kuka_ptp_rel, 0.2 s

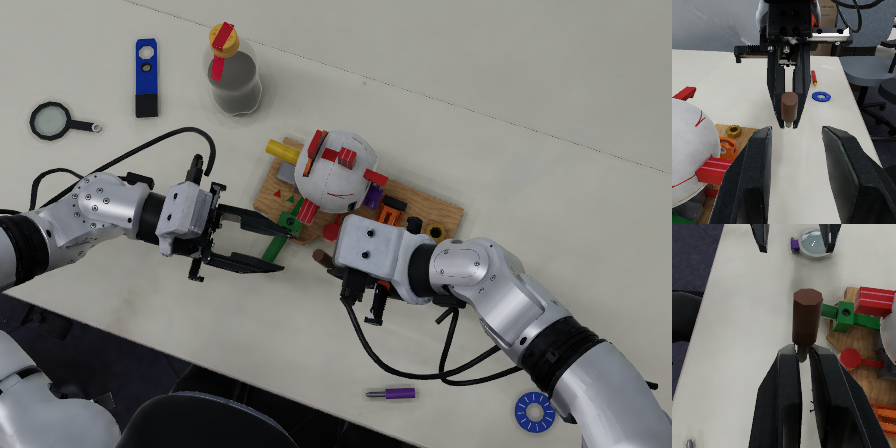R joints -89 -63 92 -11 68 12 38, 250 -2 120, -8 76 -65, 100 9 -1, 5. L joints -70 78 -104 -5 -80 -41 -47, 241 59 146, 7 -99 -10, -100 -7 2, 27. Camera 84 -55 941, 24 8 -97, 31 -95 0

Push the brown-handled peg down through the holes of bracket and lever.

R: PTP_REL {A1 0.06, A2 0.02, A3 0.02, A4 0.06, A5 0.05, A6 -0.06, A7 0.09}
R: GRIP(0.0)
L: PTP_REL {A1 -3.05, A2 -1.62, A3 -0.13, A4 -1.35, A5 1.57, A6 3.80, A7 3.35}
L: GRIP(26.9)
